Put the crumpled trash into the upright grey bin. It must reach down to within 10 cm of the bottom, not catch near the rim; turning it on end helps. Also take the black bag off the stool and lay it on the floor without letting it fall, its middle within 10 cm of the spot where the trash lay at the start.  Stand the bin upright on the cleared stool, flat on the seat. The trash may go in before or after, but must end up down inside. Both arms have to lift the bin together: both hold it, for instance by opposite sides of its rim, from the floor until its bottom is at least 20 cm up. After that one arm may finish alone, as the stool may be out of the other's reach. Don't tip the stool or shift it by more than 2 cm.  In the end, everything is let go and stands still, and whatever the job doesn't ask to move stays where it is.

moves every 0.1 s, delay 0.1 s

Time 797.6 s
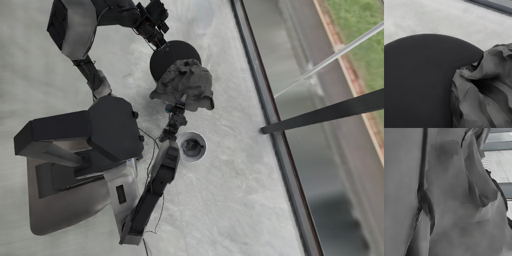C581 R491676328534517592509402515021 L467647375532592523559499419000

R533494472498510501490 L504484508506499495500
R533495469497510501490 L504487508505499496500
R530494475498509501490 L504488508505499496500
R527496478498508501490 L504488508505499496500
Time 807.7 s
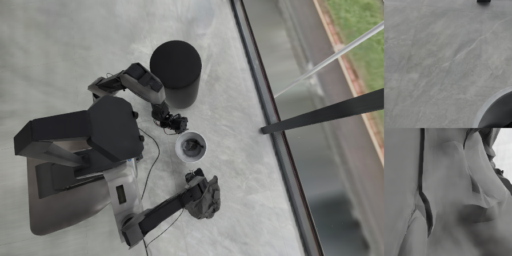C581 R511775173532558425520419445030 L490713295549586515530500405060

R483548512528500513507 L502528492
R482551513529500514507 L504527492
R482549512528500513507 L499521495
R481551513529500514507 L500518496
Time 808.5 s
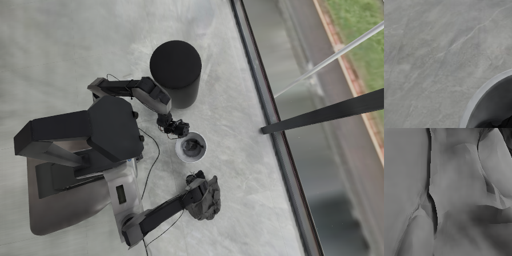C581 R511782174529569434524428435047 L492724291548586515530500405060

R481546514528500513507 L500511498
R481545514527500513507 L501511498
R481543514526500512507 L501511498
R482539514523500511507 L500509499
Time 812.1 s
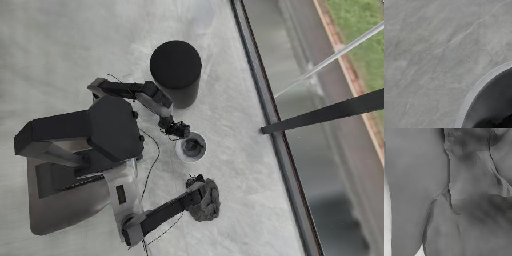C581 R506796178518589457533454418048 L492729289548586516530501405060

R500500500500500500507
hold
hold
R500500500500500500507
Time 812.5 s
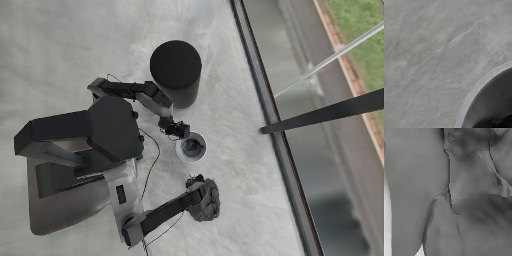C581 R506796178518589457533454418045 L492729289548586516530501405060

hold
hold
R500500500500500500507
hold
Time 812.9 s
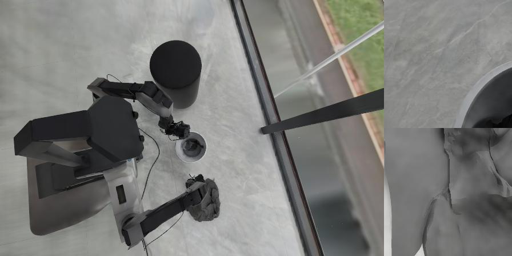C581 R506796178518589457533454418042 L492729289548586516530501405060

hold
R500500500500500500507
R500498502500500500539
R499497503500500500540
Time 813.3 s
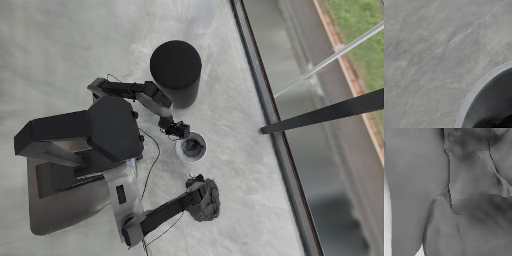C581 R506796178518589457533454418052 L492729289548586516530501405060

R497481516501500500527
R496464529502500500507
R509449530506499499500
R523442524509499498500
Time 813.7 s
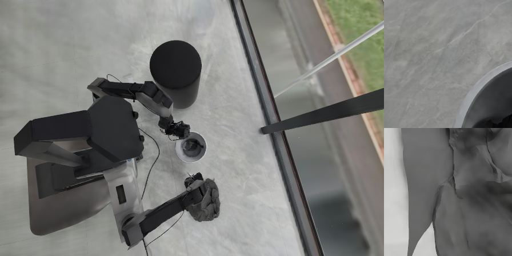C581 R502786184515590459534456417078 L492729289548586516530501405060

R527437513509501496500
R525435509509502496500
R517435506510501497500
R514434505510501496500
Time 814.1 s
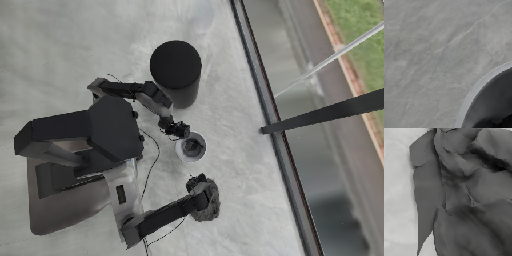C581 R507767188515594469532465412078 L492729289548586516530501405060

R508434502509501496500
R503434502509501496500
R499436508510501496500
R497438515511501496500
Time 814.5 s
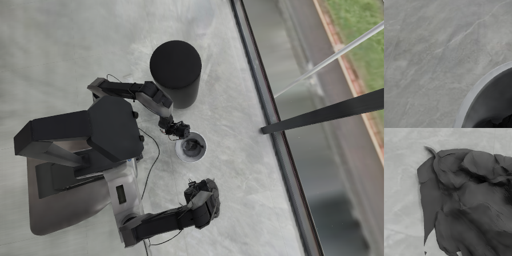C581 R505742189516597481531477408078 L492729289548586516530501405060

R502455527510500496500
R506471536509499497500
R506483541509499498500
R505491542507499499500
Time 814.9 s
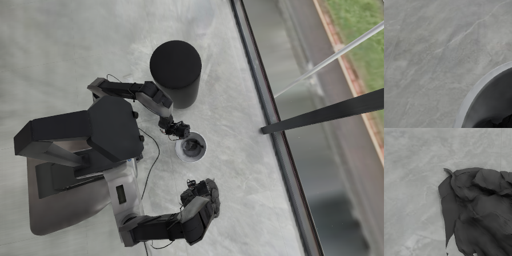C581 R506730199518598492529487405078 L492729289548586516530501405060

R506497543505499500500
R507501544504498500500
R504501529503498500500
R500501528503499501500
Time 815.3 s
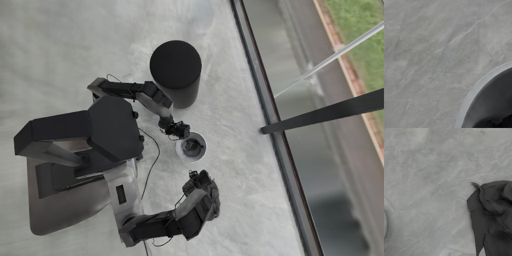C581 R509729214520598499530493405078 L492729289548586516530501405060

R498501532
R500500539503499501500
R499501529503498501500
R497500522
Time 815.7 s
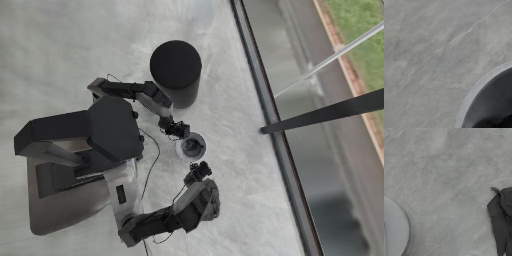C581 R508729225518598502529497404078 L492729289548586516530501405060

R496500520502499501500
R497499521
R497499517
R497499514
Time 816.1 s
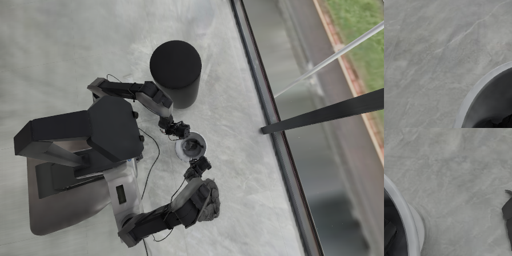C581 R508728231517598504529498404078 L492729289548586516530501405060

R497500511501500500500
R498500510
R498500509
R499500509
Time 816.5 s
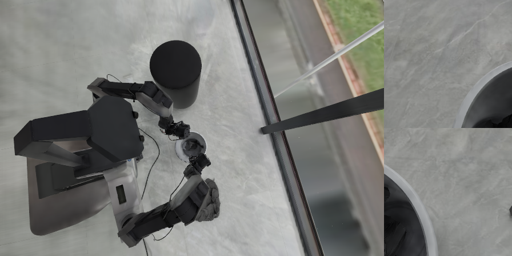C581 R507728235517598505529499404078 L492729289548586516530501405060

R498500509501499501500
R498500506
R499500502
R499501501
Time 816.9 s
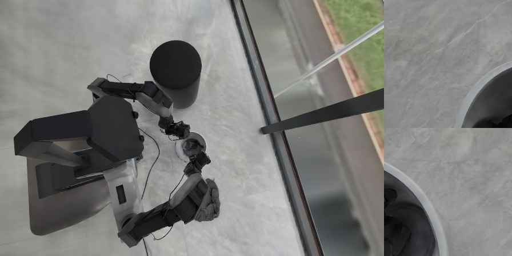C581 R507728236517598505529500404078 L492729289548586516530501405060

hold
R498515501 L499515499
R496530501 L498529499
R494537499 L495537500
R494529496 L494528501501501501500
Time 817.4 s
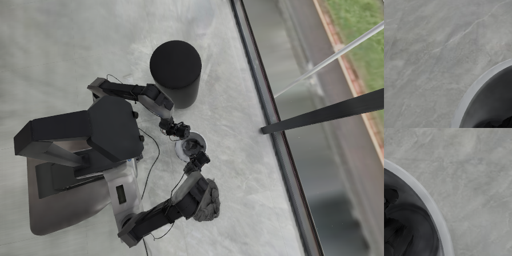C581 R507733238517598506529501404078 L493734289549586515530500405060

R497523497 L497522501
R499521499 L499520500
R500519500 L500518500
R498517498 L497517500
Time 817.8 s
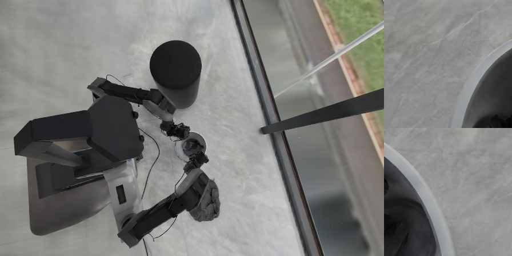C581 R506742237517598506529500404078 L492743289549586515529500404060

R498515498 L498514500
R500512499 L499511500
R500510499 L500509500
R500509499 L500509500
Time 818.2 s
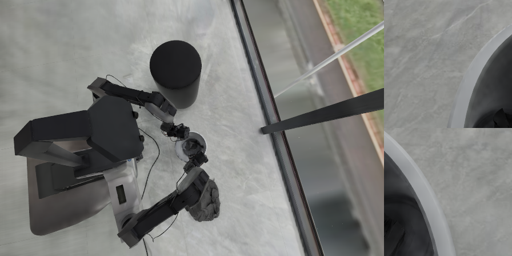C581 R506746237516599505530500404078 L492747289549586515529501404060

R500510499 L500508500
R501509500 L499508500
R500506499 L499505500
R500503499 L500502500
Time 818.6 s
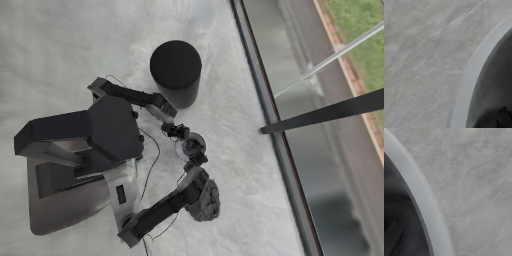C581 R506749237516599505530500404078 L492750289549586515529501404060

hold
hold
hold
R500501500500501500460 L501500500499500500460
R500500500500501500460 L501499500500500500460
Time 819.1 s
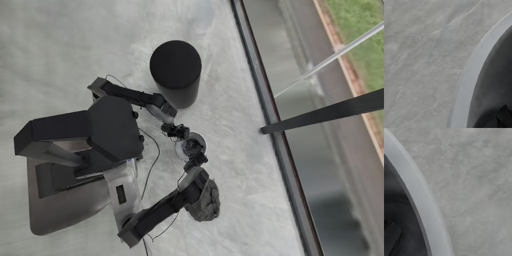C581 R506749237516599505530500404072 L492750289548586515529501404053

R500500500500500500460 L501499501500500500460
R500500500500500500460 L500499500500500500473
R500500500500500500466 L500500500500500500486
R500499500500500500483 L499500502501500500487
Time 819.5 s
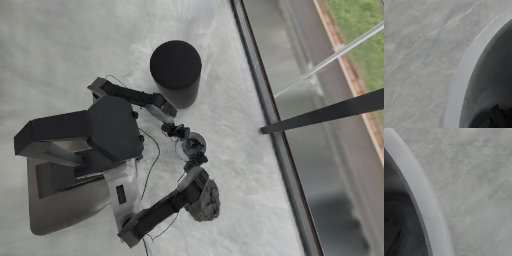C581 R506749237516599505530500404013 L492750289549586514529499404014

R500500500500500500488 L499500502501500500487
R500500500500500500488
R500500500500500500488
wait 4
R500478500 L500478500
R501456500 L500456500
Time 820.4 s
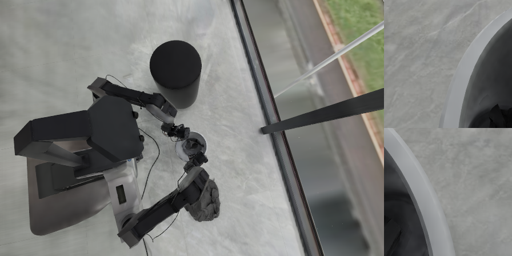C581 R505749237515599506530501405013 L491749289548586514529500404014

R503439501 L501440501
R507433503 L506434503
R504433506 L504434506
R502434508 L501435508
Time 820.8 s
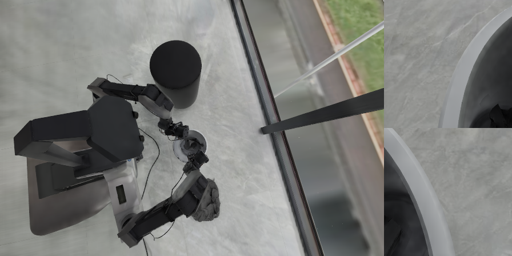C581 R504731238514599505530501405013 L490731289548587514528501404014

R500435511 L500436511
R499436513 L499436513
R498437514 L498436515
R497437515 L497437516
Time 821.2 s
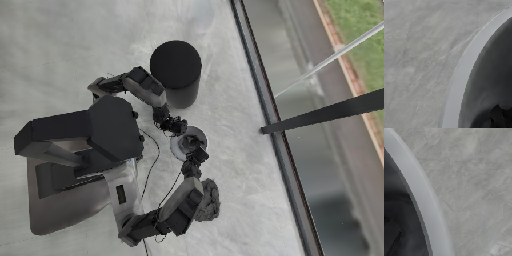C581 R502709241514599505529501404013 L489709293547587514528501404014

R497438515 L497437516
R496438515 L496438516
R496439515 L496438516
R496439515 L495438516
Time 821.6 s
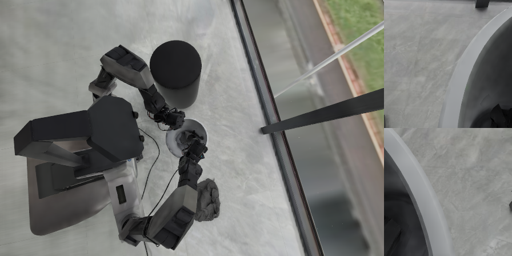C581 R500687247514599505529500404013 L486688299547587514528501404014

R498460510 L497459511
R500482504 L500481505
R500497498 L500497500
R500499497
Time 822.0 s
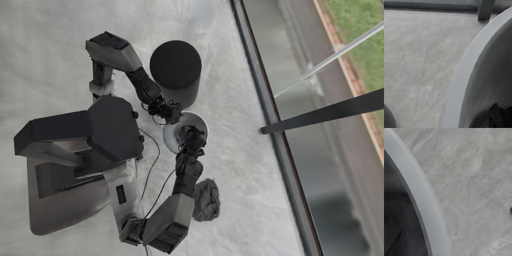C581 R499675251516599507529502404013 L486675303549586515529500404014

R500499497
R499500496
R500500497
R500500498
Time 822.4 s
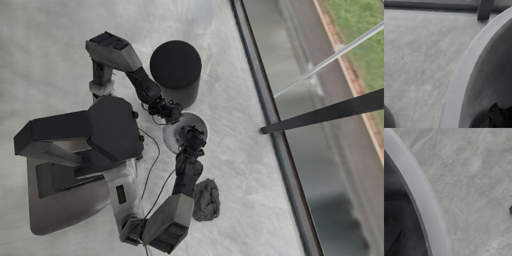C581 R499675251516599506529502404013 L486675302549586515529500404014

R500500498
hold
hold
R501500499499500500540
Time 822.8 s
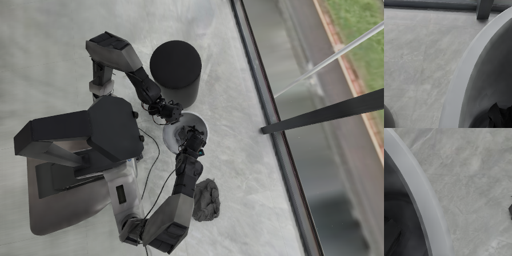C581 R499675251516599506529501404013 L486675302549586514529500404014

R500500499500500500540
R499500502501500501534
R500499504502501500514 L502498496497500499489
R500500504 L504495494496499498489
